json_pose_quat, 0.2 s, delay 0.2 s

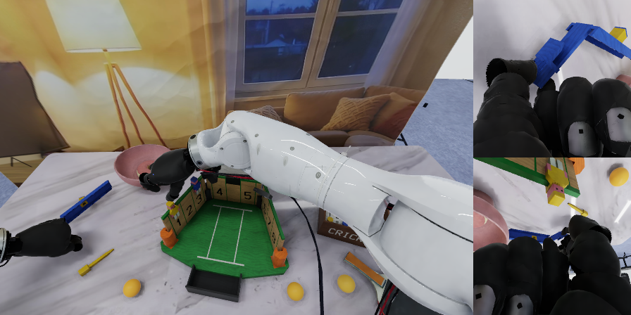R 481 174 198, -29 24 -93, -60 -80 -3, 29, tips -57 -111 190, -46 -149 201, -50 -116 104, -25 -109 113, -14 -106 107. L 431 474 46, 28 26 -93, 57 -82 -6, 14, tips -16 125 205, -5 135 201, -23 116 122, -2 109 119, 11 106 111. Camera 164 -9 619, 72 1 -69, 0 -100 -2
{"right": {"position": [0.481, 0.174, 0.198], "rotation": [0.072, -0.933, 0.306, 0.178], "gripper": 0.029, "thumb": [-0.057, -0.111, 0.190], "index": [-0.046, -0.149, 0.201], "middle": [-0.050, -0.116, 0.104], "ring": [-0.025, -0.109, 0.113], "little": [-0.014, -0.106, 0.107]}, "left": {"position": [0.431, 0.474, 0.046], "rotation": [0.085, -0.938, -0.289, -0.174], "gripper": 0.014, "thumb": [-0.016, 0.125, 0.205], "index": [-0.005, 0.135, 0.201], "middle": [-0.023, 0.116, 0.122], "ring": [-0.002, 0.109, 0.119], "little": [0.011, 0.106, 0.111]}}

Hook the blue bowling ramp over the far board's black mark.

{"right": {"rotation": [0.072, -0.933, 0.305, 0.177], "gripper": 0.032, "thumb": [-0.056, -0.112, 0.190]}, "left": {"position": [0.408, 0.475, 0.049], "rotation": [0.061, -0.970, -0.144, -0.187], "gripper": 0.000, "thumb": [-0.016, 0.126, 0.205]}}
